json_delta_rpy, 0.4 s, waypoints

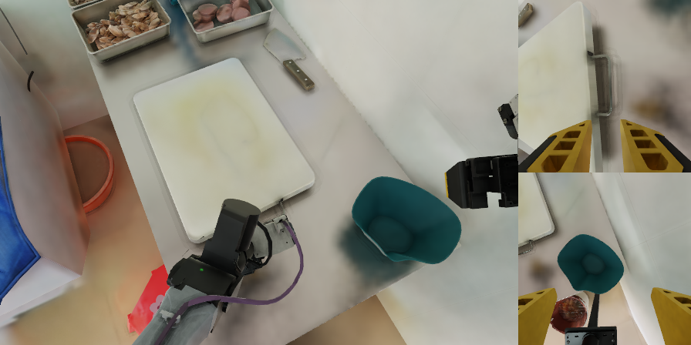R 280 -282 308, 47 -3 -88, -2 -100 2, 93. L 312 61 85, 55 -29 -78, -83 -27 -48, 24. Camera 90 68 750, 47 -5 -88, -11 -99 0

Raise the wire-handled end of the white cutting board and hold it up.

{"left": {"position": {"x": 1.6, "y": -1.8, "z": 1.3}, "rotation": {"roll": 0.1, "pitch": -1.2, "yaw": -0.4}}}
